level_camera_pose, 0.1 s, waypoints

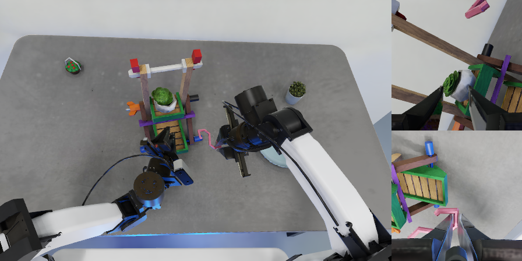R 108 630 299, -38 90 19, 24 30 -92, 5. L -20 635 333, 20 4 98, 43 90 -13, 27. Camera 842, 7 88 48, 100 -8 0
R527658325462590519524530408005 L495659333520504598543590487027

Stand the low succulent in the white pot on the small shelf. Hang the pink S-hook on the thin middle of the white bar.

R527657324462590518525529408000 L500657330537501593516598493027
